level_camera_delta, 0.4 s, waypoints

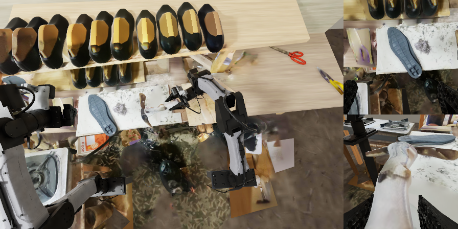R -14 803 298, -87 28 -39, -40 5 92, 48. L -385 562 183, -3 87 49, 100 1 5, 94. Camera 878, 0 96 30, 100 0 0

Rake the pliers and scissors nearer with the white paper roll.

R504442496521505512457 L500500500
